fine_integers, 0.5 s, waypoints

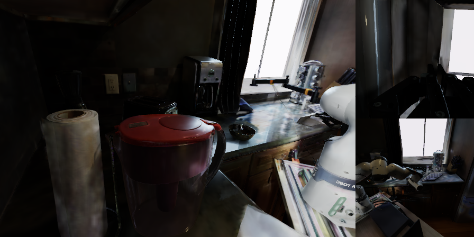R 671 -160 56, 59 79 -17, 11 13 99, 9. Camera -600 336 403, 88 31 -37, 35 -94 4
67093,-15967,5599,6820,20209,17102,857

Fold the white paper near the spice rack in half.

66329,-16613,5231,6882,20452,16846,0
